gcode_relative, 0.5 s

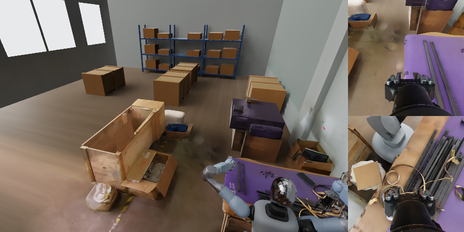R 329 -446 153, -10 20 -97, 87 50 1, 50. L 623 311 115, 57 -1 -82, 0 -100 1, 42. Camera -922 442 1565, 84 27 -47, 31 -95 0

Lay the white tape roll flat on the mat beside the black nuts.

T1 G91 G1 X-42.3 Y4.1 Z-27.3 A0.3 B1.0 C8.5 S50.6
T2 G91 G1 X0.0 Y0.0 Z0.0 A0.0 B0.0 C0.0 S42.2
